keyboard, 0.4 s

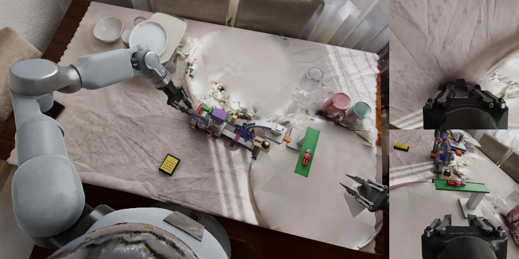R 509 858 132, -53 57 63, 58 -30 76, 32. L -21 974 441, 53 79 -30, 49 0 87, 24. Camera 1011, 0 94 35, 100 0 0

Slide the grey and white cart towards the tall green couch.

L> d10 s6 x24
